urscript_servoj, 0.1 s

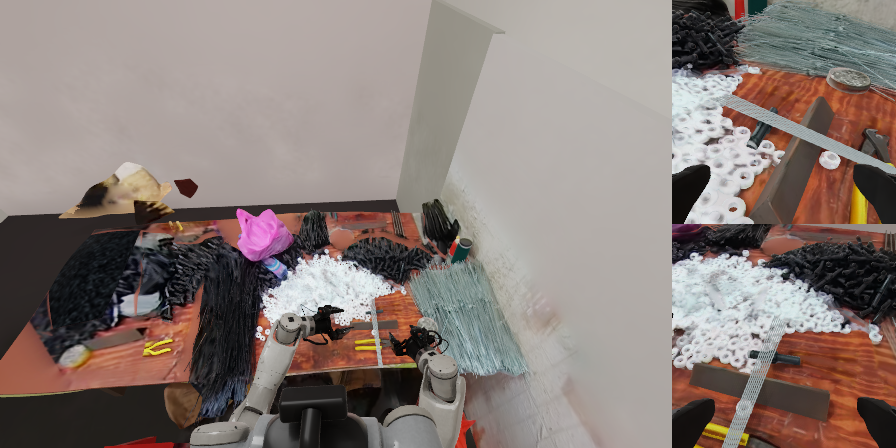R joints -113 -83 123 -134 -10 49 56, 361 -292 164, 79 25 -56, 29 -96 -1, 82. L joints 75 -84 -70 -85 5 27 -55, 456 -93 92, 28 -87 -40, -93 -36 12, 82. Camera -70 -45 1189, 70 -2 -72, -4 -100 -1
servoj([-1.9766, -1.4445, 2.1546, -2.3389, -0.1678, 0.8508, 0.9699]) # right
rq_move(0) # right
servoj([1.3025, -1.4636, -1.2197, -1.4824, 0.0894, 0.4659, -0.9529]) # left
rq_move(0) # left

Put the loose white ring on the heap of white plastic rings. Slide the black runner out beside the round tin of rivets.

servoj([1.1575, -1.4845, -1.0473, -1.3059, 0.0983, 0.3860, -0.9746]) # left
